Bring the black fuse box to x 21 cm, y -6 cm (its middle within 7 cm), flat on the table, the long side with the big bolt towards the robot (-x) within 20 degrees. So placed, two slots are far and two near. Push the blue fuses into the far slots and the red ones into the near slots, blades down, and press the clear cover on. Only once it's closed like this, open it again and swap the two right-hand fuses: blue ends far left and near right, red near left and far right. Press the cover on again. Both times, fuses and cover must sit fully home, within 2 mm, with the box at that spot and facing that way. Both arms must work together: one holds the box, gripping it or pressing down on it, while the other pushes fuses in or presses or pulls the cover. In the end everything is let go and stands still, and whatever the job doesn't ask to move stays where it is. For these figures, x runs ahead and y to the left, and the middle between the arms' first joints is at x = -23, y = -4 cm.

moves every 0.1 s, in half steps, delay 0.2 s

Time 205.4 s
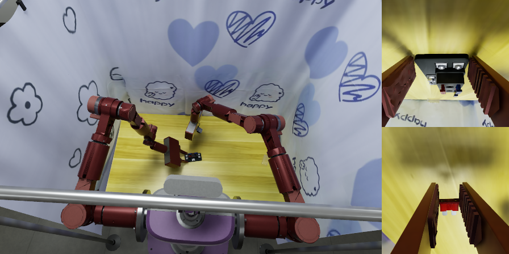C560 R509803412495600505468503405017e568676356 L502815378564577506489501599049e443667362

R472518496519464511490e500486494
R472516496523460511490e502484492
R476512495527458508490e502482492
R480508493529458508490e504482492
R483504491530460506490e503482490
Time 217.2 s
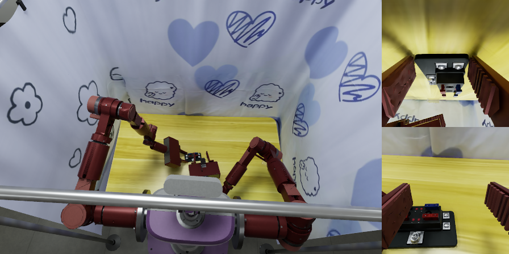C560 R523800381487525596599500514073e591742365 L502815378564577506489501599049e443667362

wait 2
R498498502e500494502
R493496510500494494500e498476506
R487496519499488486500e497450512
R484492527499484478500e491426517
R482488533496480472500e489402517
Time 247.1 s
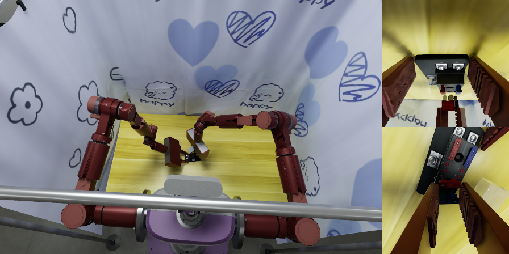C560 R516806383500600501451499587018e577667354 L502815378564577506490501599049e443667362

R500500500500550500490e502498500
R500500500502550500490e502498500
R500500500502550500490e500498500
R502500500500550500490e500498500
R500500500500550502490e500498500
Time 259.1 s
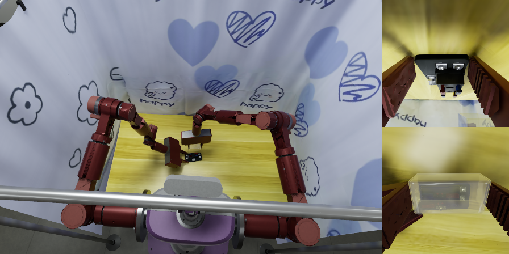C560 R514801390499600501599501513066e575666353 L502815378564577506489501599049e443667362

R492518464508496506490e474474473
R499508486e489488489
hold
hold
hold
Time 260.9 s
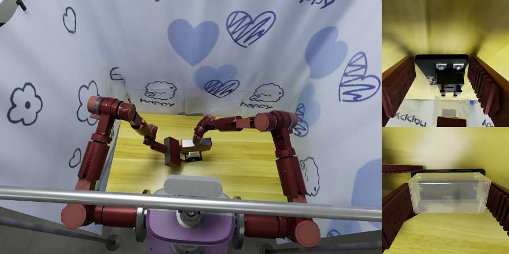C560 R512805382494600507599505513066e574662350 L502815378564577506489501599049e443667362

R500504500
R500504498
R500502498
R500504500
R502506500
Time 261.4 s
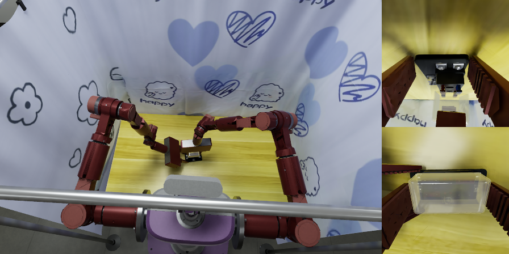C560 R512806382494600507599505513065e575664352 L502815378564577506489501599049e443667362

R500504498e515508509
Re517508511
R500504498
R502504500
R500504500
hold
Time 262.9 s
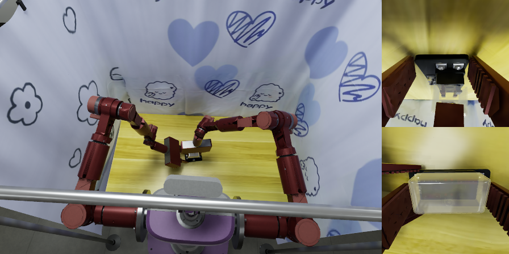C560 R512808381493599507599506514065e577666353 L502815378564577506490501599049e443667362

R502504500e515510509
R500504498
R500502498
R500504500
hold
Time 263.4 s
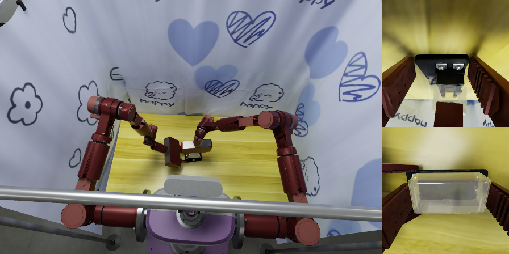C560 R513808382493599508599506513065e578667354 L502815378564577506490501599049e443667362

R500500500
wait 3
R498500500
R496502500498500498490
R496502500
R496502500
R498502502
R498504500
Re511512509
R500504500498500498490e513518513
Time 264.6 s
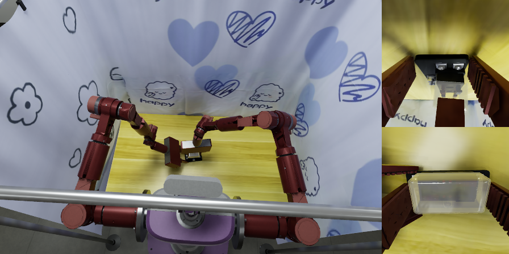C560 R512809382494600507599505514065e578668355 L502815378564577506490501599049e443667362

R502506500496498496490
R502504498
R500504500496500498490
R500504500494500496490
R500506500494500496490
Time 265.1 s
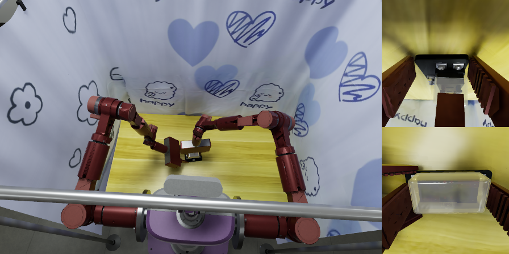C560 R512809382496600505599503514065e579671357 L502815378564577506490501599049e443667362

R500506500e507520512
R500504500498500498490e509520511
hold
R500504498
R500506500
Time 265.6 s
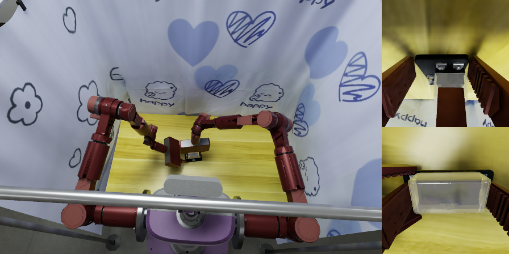C560 R512810382498600501599502514065e580675359 L502815378564577506490501599049e443667362

hold
R500500500
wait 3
R500502500500500500514
R500502500500500500509
hold
hold
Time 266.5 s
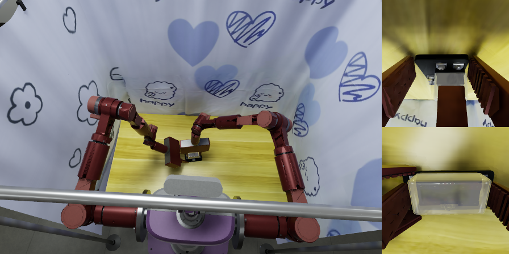C560 R512811382498600501599502514073e580676360 L502815378564577506490501599049e443667362

hold
hold
hold
R500496500 L500500500500500500517
R500492500 L500500500500500500517
R500476500 L492488498500500500515
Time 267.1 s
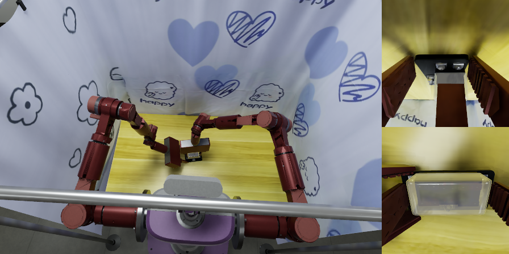C560 R512811382498600501599501514074e580676359 L502815378564577506490501599052e443667362

R500462500 L482476497
R504452504 L472462498
R512448503 L466454496
R508468504e522486499 L478472499
R502490502e512502503 L494492502e486494501
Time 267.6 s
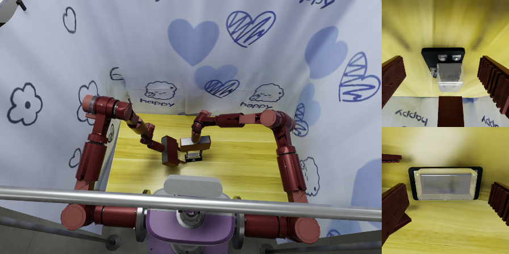C560 R513803382499600501599501514074e582672358 L498810378564577506490501599069e440663360

hold
hold
hold
hold
hold
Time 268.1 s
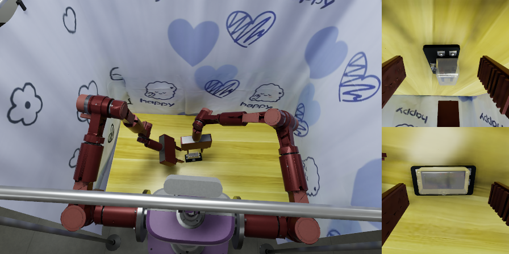C560 R514800382498600501599501514074e585670358 L496807378564577506490500599069e438659359

hold
hold
hold
hold
hold
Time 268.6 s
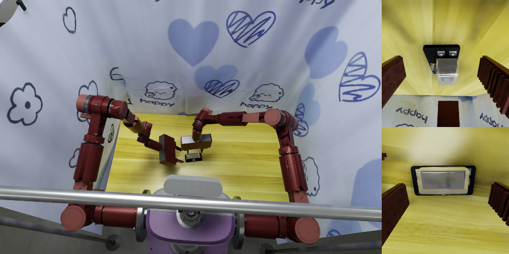C560 R514800382498600501599501514074e585670358 L496807378564577506490500599069e438659359

hold
hold
hold
hold
hold
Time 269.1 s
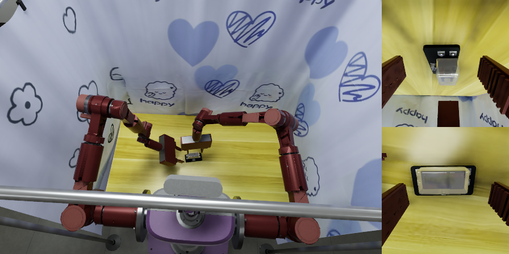C560 R514800382498600501599501514074e585670358 L496808378564577506490500599069e438659359

done
